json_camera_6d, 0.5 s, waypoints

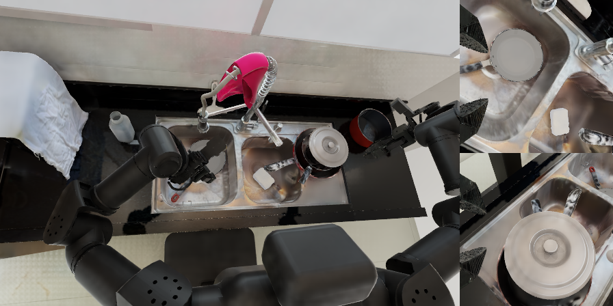R 540 6 938, -56 48 67, 53 -41 74, 47. L -91 53 891, 13 5 99, 62 78 -12, 63. Camera 1004, 20 -31 -93
{"right": {"position": [0.540, 0.006, 0.938], "rotation": [-0.635, -0.772, 0.023, 0.530, -0.414, 0.740], "gripper": 0.047}, "left": {"position": [-0.091, 0.053, 0.891], "rotation": [0.773, -0.630, -0.075, 0.620, 0.775, -0.120], "gripper": 0.063}}

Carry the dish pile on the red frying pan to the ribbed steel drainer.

{"right": {"position": [0.566, 0.033, 0.961], "rotation": [-0.443, -0.897, -0.019, 0.650, -0.335, 0.682], "gripper": 0.040}, "left": {"position": [-0.034, 0.063, 0.910], "rotation": [0.823, -0.563, -0.080, 0.545, 0.821, -0.172], "gripper": 0.062}}
